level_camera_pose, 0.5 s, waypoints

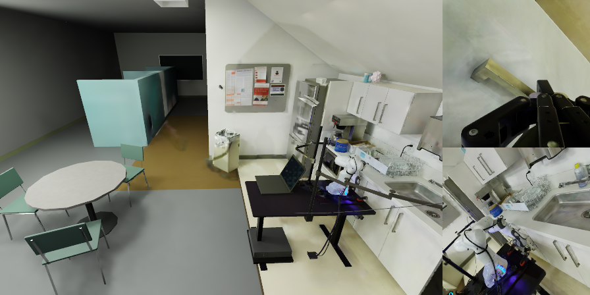R 1651 1792 2240, 50 84 23, -68 21 70, 0. Camera 2036, 0 41 91, 100 0 0
R913948810550584523432521570000

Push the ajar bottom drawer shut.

R914948811550584523432522570001
